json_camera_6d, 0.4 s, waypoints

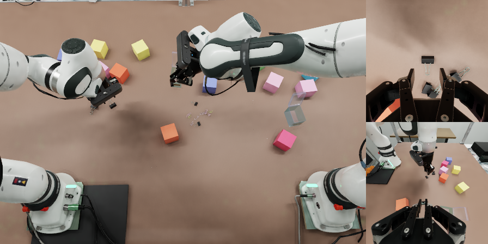R -33 -163 915, -63 30 72, -6 -94 35, 15. L -321 -103 1068, 1 36 93, -81 55 -20, 47. Camera 1036, -1 -35 -94
{"right": {"position": [-0.033, -0.163, 0.915], "rotation": [-0.776, -0.176, -0.606, -0.057, -0.937, 0.345], "gripper": 0.015}, "left": {"position": [-0.321, -0.103, 1.068], "rotation": [0.589, 0.752, -0.296, -0.808, 0.555, -0.200], "gripper": 0.047}}

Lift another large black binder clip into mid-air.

{"right": {"position": [0.021, -0.152, 0.924], "rotation": [-0.843, -0.294, -0.451, 0.070, -0.890, 0.450], "gripper": 0.000}, "left": {"position": [-0.321, -0.095, 1.092], "rotation": [0.576, 0.762, -0.295, -0.817, 0.541, -0.200], "gripper": 0.046}}
